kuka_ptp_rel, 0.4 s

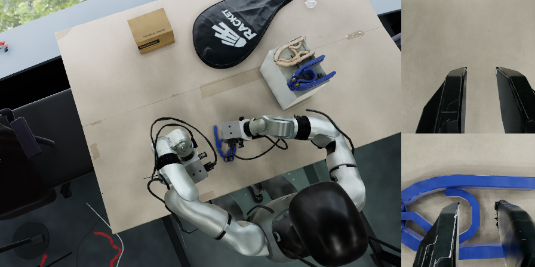R joints -72 -29 53 -4 48 63 22, 281 57 47, 11 60 -79, 98 -19 -1, 23. L joints -104 58 -128 39 -39 -84 -82, 220 192 73, -43 -6 -90, -13 99 0, 19. Camera 172 190 942, 17 -7 -98, -36 -93 0

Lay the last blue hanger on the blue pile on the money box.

R: PTP_REL {A1 0.00, A2 0.09, A3 0.09, A4 0.00, A5 0.00, A6 0.00, A7 0.00}
R: GRIP(22.0)
L: PTP_REL {A1 0.28, A2 0.70, A3 -0.21, A4 0.47, A5 -0.26, A6 -1.12, A7 -0.47}
L: GRIP(18.4)
